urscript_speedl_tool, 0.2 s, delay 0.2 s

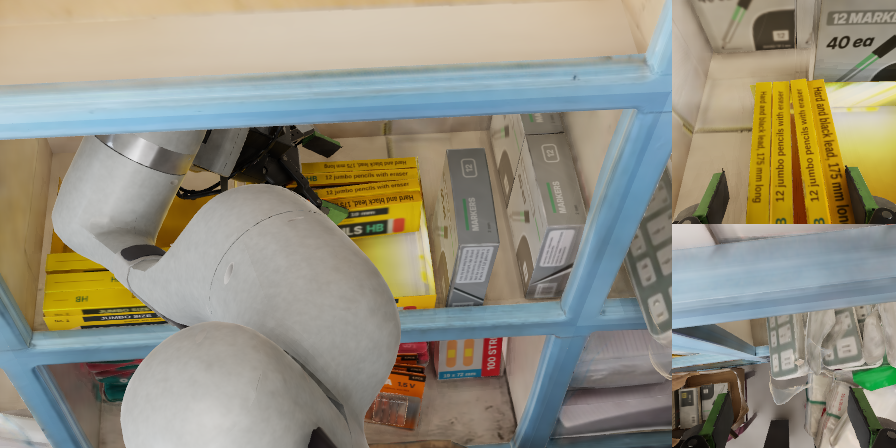R 347 634 468, 2 87 50, 100 -1 -3, 88. L 4 888 669, 78 61 8, 9 2 -100, 87. Camera 941, 0 82 57, 100 0 0

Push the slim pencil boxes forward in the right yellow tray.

speedl(in_tool([0.000, 0.000, 0.000, 0.00, 0.00, 0.00]), a=5) # right
rq_move(0) # right
speedl(in_tool([-0.001, 0.002, 0.002, 0.00, 0.01, 0.00]), a=5) # left
rq_move(0) # left
